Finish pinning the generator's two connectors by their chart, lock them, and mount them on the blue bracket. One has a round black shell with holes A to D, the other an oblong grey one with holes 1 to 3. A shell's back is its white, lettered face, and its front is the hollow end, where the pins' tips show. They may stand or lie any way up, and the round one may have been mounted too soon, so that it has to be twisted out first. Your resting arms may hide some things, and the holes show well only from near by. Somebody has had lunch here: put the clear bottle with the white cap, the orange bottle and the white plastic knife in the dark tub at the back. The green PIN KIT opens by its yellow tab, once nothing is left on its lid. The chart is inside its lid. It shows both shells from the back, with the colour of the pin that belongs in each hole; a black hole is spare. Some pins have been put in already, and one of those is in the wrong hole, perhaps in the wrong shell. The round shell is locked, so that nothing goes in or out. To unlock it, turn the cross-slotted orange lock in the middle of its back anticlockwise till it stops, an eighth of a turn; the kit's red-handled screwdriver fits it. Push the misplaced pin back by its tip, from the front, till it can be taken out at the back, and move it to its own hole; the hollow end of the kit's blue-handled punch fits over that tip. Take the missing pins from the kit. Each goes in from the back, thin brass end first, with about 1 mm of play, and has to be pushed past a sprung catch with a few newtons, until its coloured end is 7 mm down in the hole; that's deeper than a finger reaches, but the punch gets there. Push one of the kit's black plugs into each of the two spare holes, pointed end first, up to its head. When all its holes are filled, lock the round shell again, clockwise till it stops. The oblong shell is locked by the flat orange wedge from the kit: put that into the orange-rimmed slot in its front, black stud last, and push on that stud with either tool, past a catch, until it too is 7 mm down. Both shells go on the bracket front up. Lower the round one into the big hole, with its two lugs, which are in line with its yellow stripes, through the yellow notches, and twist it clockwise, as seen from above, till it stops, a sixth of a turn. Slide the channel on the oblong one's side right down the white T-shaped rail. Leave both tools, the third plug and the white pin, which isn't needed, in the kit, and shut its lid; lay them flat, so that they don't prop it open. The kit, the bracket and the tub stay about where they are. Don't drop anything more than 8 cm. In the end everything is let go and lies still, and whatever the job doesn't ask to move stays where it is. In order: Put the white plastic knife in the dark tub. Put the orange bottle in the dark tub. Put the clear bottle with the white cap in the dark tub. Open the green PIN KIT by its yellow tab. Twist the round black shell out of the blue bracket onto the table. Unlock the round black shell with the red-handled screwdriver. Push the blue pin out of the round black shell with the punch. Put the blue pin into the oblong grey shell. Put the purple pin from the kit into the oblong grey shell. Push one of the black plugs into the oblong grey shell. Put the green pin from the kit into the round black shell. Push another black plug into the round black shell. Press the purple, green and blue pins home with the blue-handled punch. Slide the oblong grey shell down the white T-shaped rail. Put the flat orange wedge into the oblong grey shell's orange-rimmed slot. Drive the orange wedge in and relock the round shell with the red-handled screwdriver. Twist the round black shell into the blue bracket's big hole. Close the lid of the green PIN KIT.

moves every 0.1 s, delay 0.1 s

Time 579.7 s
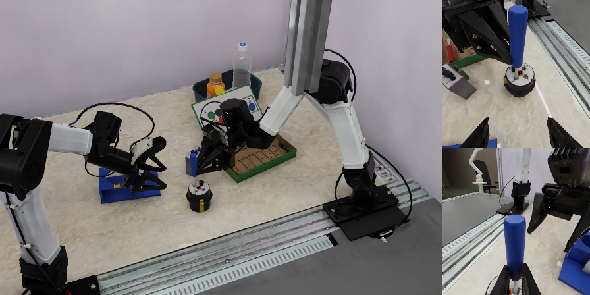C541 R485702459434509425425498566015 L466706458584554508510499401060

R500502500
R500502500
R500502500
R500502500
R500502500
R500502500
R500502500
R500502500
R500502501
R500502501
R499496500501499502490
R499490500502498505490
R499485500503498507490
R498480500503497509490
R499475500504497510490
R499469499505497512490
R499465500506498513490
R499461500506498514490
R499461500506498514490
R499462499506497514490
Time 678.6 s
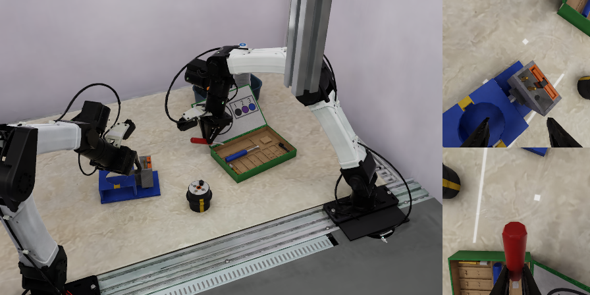C541 R491711500476595478445505584015 L441709471539581544588482456059

R452439471485501536490 L500472496526529490500
R452438469485501536490 L502471494528529491500
R461442475490500530490 L505472498524523492500
R460438473490499531490 L505471497525522493500
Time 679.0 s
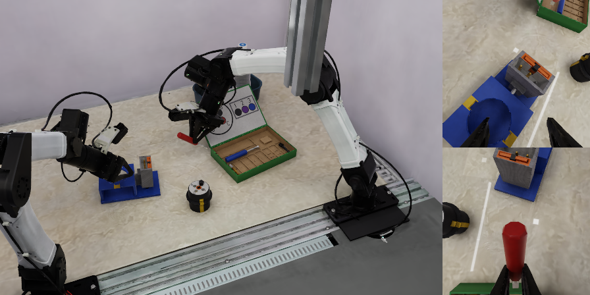C541 R481707495455583467448506585015 L438708468552572546576484438059

R458435471489498533490 L504471497526521493500
R466439474491498529490 L502474497522517494500
R464436472490498531490 L502475498520514495500
R461432471489498533490 L505475500518513495500
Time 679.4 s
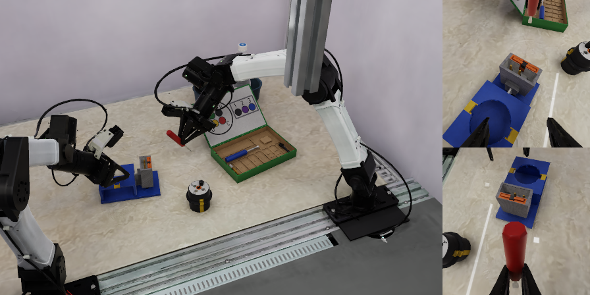C541 R473704491442571460449506586015 L437707466561564547567490426059

R468434474492498529490 L505477500515510495500
R475436479496497524490 L503479501512508496500
R474433479495497526490 L503480501511506496500
R471431476493497529490 L503480502510506496500
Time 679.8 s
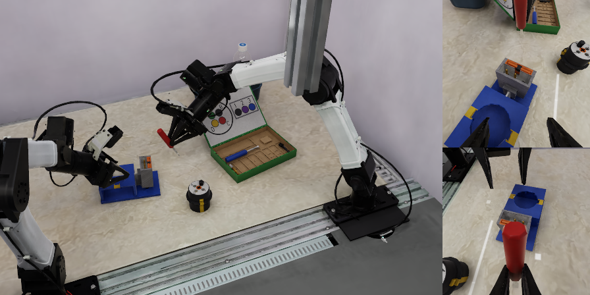C541 R466701487432559456450506586015 L437706466564560547563494422059

R475435476494497526490 L502481502509505496500
R473433472493496528490 L502481502509504496500
R479434478496496524490 L502483502508504497500
R478434477494496527490 L503487502506503498500
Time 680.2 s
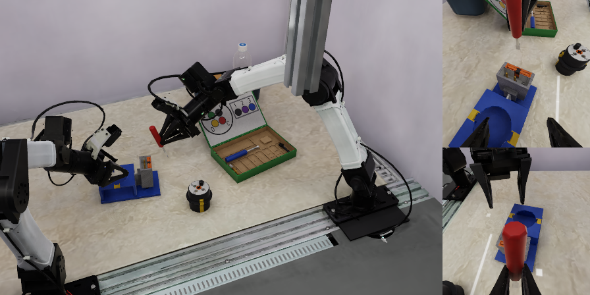C541 R459697484424546454450506587015 L437703466566557549561497421059

R479439478494496525490 L503494500502502499500
R480445477494496525490
R485456479496496521490
R489467482498496517490
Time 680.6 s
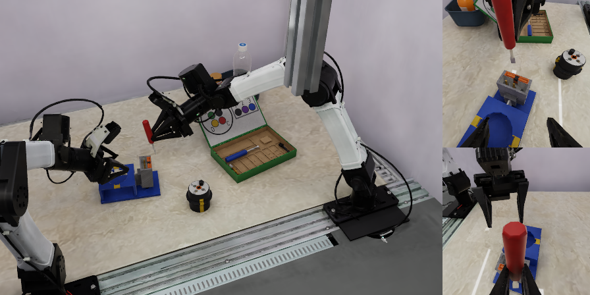C541 R454692481418532452451504587015 L438701466568554549559499419059

R493478485499496513490
R495483487500496510490
R496484487501496509490
R497481487501495509490
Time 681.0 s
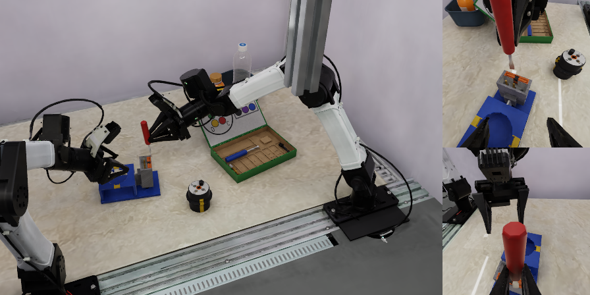C541 R453693480417527452451503587015 L438701466568554549559499419059

R497480487501495509490
R497481487501495509490
R497482487501496508490
R498482487501496507490 L499500502
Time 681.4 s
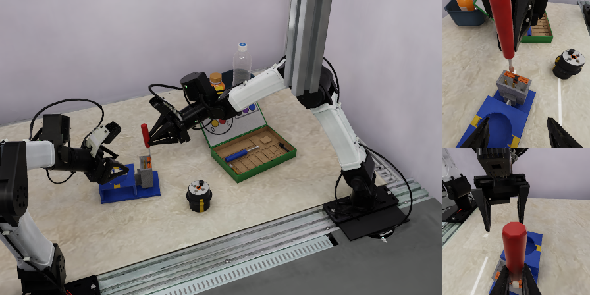C541 R452694480417526451450502587015 L438701466568554549559499419059

R498484488501496506490 L499501501
R498483488500497506490 L499501501
R498484488500497506490 L499502501
R498484488500497505490 L499502500
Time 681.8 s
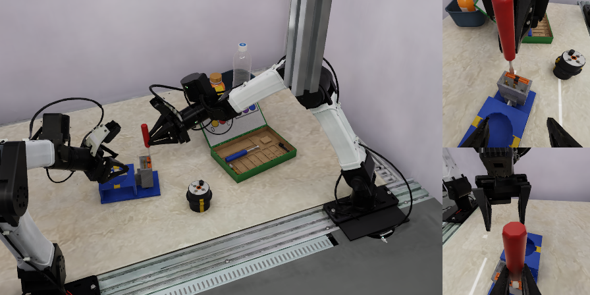C541 R452694480416525451450501586015 L438700466568554549559499419059

R498483488500497504490 L499502500
R498483488500497504490
R498484488500497504490
R498484489500497504490
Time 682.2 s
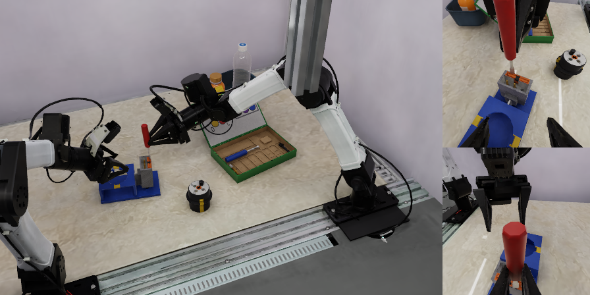C541 R452694480416524451450501586015 L438700466568554549559499419059

R499484491501497504490
R499485496501498504490
R500486498501499504490
R500486499501499504490
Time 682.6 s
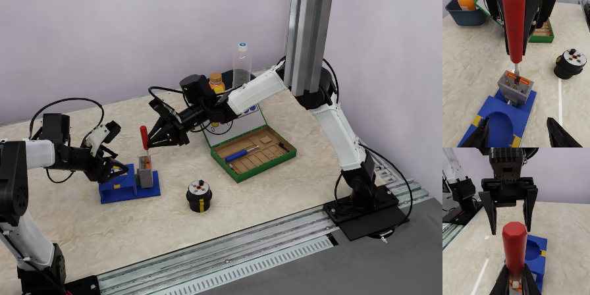C541 R452694477417523449448501585015 L438700466568554549559499419059

R500487500501500503490
R500489501
R500490502
R500490502
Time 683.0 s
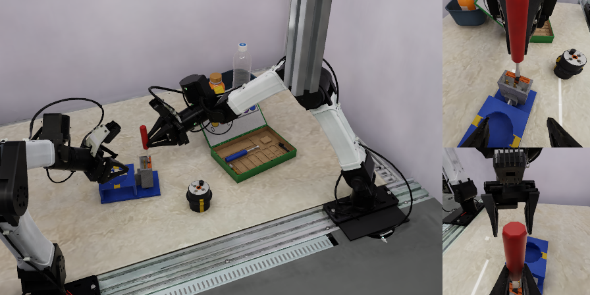C541 R452693477417522448447501585015 L438701466568554549559499419059

R500491502
R500493502
R500496502
hold
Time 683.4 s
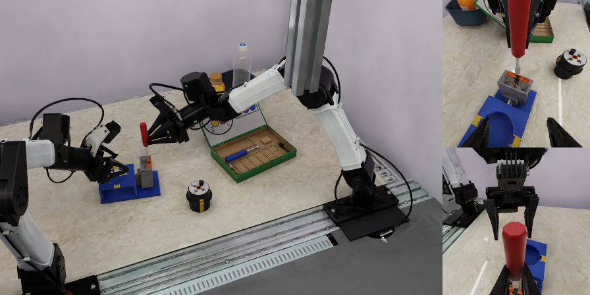C541 R452691476417521448447499585015 L438701466568554549559499419059

R499501502
R499502502
R499502502
R499502502
R499502502
R499502502
R499502501
R499502501
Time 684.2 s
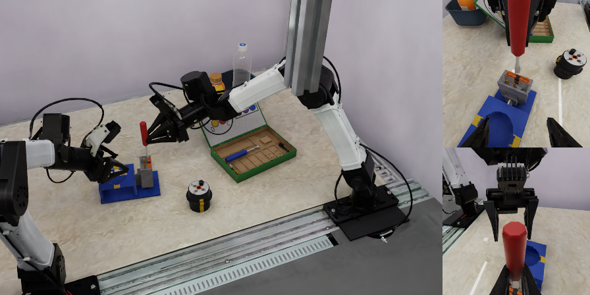C541 R452690477417521448447499585015 L438701466568554549559499419059

R500503501
R500503501
R500503501
R500503501
R500508501
R500512501499500498490
R500515501
R499518501499500497490
R499521501499500496490
R499524501498500496490
R499527501498500495490
R499527501498500495490
R500524501498500496490
R500520501499500497490
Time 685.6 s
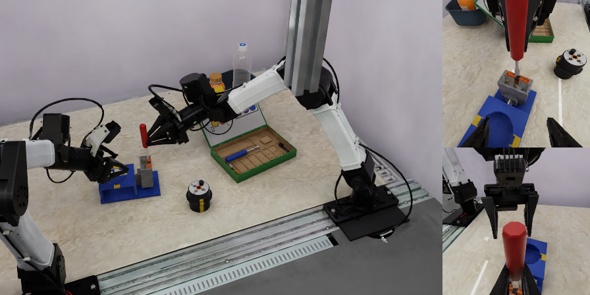C541 R452692477417522448447500585015 L438701466568555549559499419059

R500518500499500497490
R500518500499500497490
R500518501499500497490
R500517501499500497490
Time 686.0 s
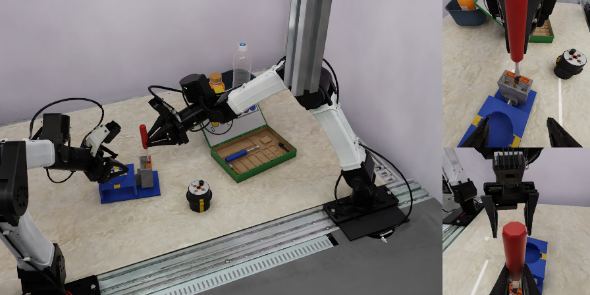C541 R452693477417522448447501585015 L438701466568555549559499419059

R500512500
R501509500
R501508500
R502505500
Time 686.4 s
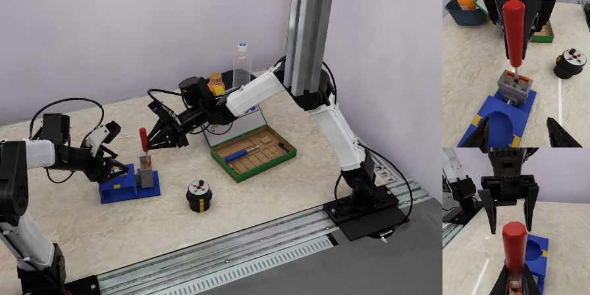C541 R451696477418523448447502585015 L438701466568555549559499419059

R502503499
R502503499
R502503499
R502503499
R502503499
R502503499
R502503499
R502503500
R502503500
R501503500
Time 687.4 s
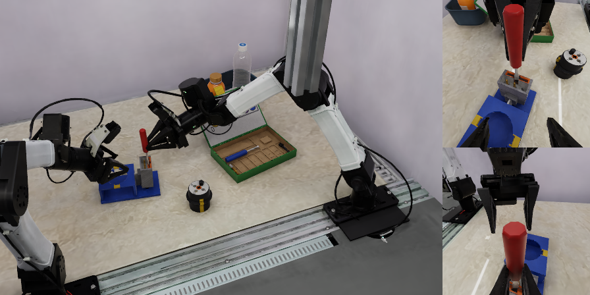C541 R451696477418523448447502585015 L438701466568555549559499419059

R501503499
R502504499
R502506499
R503508500
R504509501
R503509501
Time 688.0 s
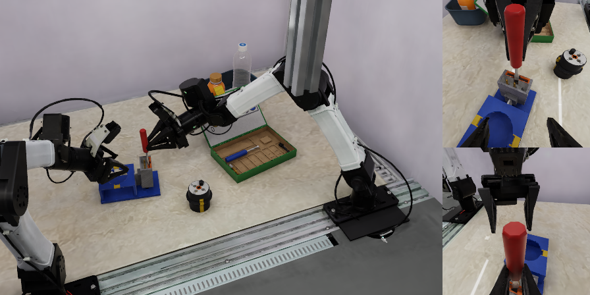C541 R452696477418522448447501585015 L438701466568555549559499419059

R503509501499501497490
R503509500499501497490
R503509500498501496490
R502509500498501496490
